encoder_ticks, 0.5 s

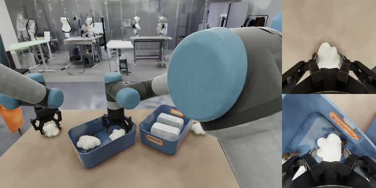R joints -147 -48 76 -118 -90 43, 542 93 50, 0 0 -100, -18 -98 0, 79. L joints -188 -63 106 -133 -90 127, 595 459 31, 0 0 -100, -70 71 0, 59. Camera -64 -27 554, 90 1 -43, 1 -100 0
370,1499,2918,704,1024,2533,79,-94,1334,3251,534,1025,3493,59

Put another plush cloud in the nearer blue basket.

370,1499,2920,703,1024,2533,79,-94,1333,3252,535,1026,3493,53
